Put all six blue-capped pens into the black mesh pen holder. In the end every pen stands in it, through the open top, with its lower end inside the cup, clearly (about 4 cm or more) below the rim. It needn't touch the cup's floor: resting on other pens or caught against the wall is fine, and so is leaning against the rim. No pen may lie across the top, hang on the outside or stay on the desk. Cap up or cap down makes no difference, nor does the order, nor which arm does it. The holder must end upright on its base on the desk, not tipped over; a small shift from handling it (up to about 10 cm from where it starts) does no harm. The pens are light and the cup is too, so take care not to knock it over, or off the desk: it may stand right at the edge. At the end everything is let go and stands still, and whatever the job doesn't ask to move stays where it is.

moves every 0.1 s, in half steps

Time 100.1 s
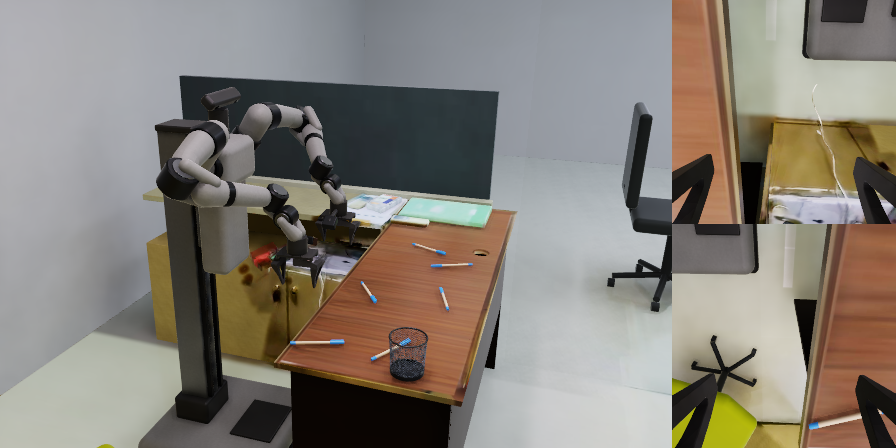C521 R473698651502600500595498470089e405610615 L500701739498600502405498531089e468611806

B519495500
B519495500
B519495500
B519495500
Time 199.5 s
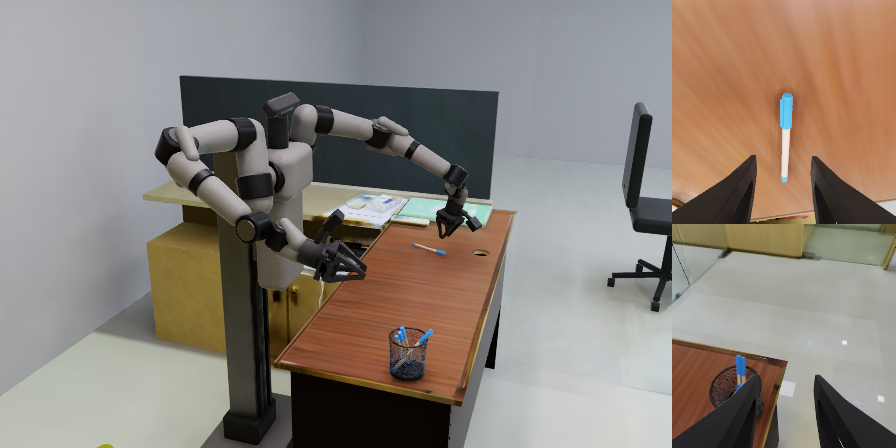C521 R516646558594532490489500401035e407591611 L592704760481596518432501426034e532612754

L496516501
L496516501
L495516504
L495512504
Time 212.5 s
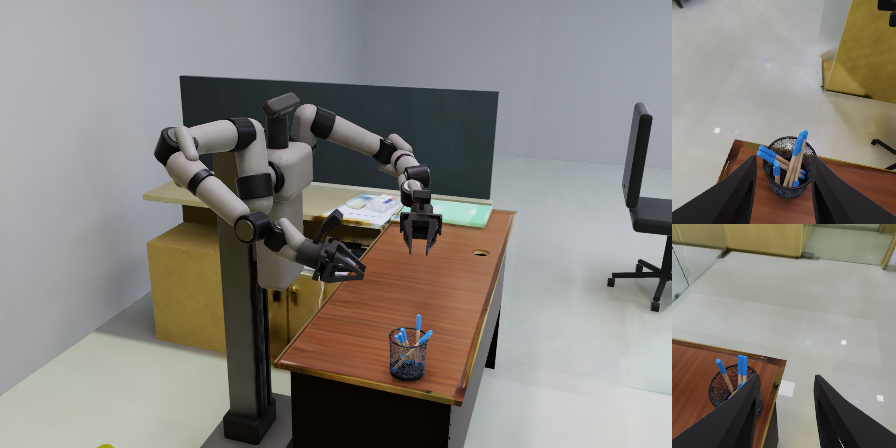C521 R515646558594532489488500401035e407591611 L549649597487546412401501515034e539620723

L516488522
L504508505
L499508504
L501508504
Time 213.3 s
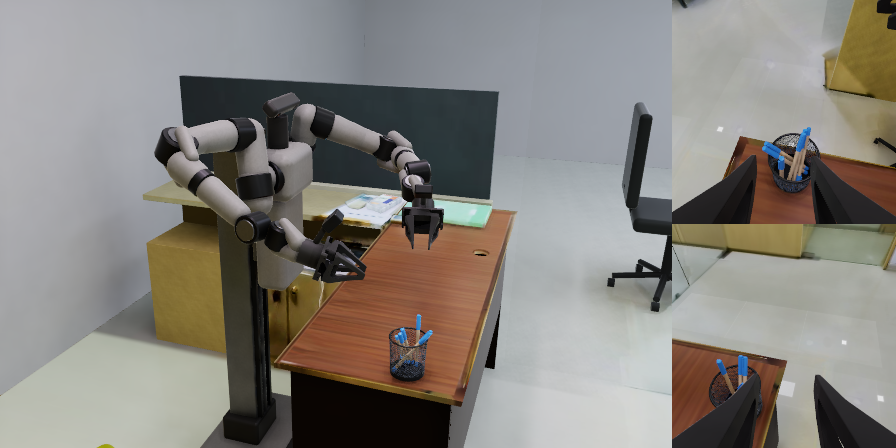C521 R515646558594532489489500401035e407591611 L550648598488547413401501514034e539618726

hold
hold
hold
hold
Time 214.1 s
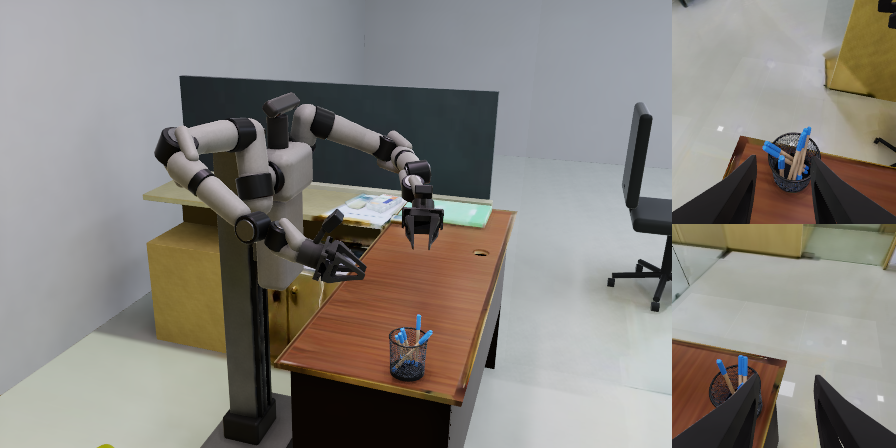C521 R515646558594532489489500401035e407591611 L550648598488547413401501514034e539619726

hold
hold
hold
hold
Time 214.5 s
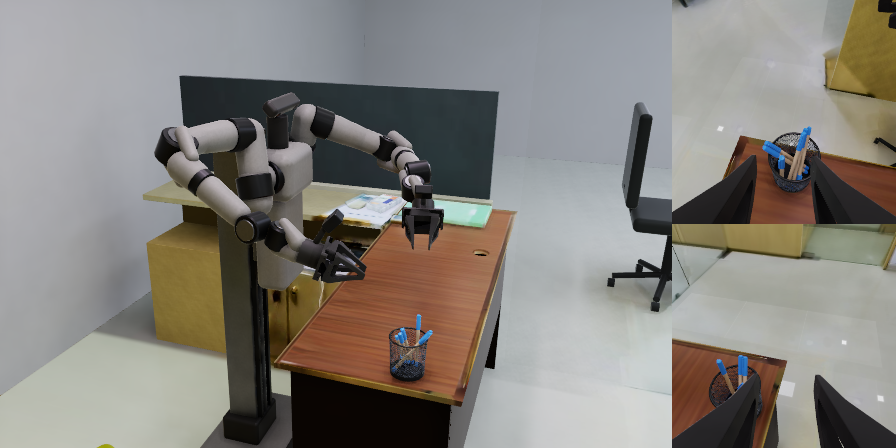C521 R515646558594532489489500401035e407591611 L550648599488547413401501514034e539619726

done
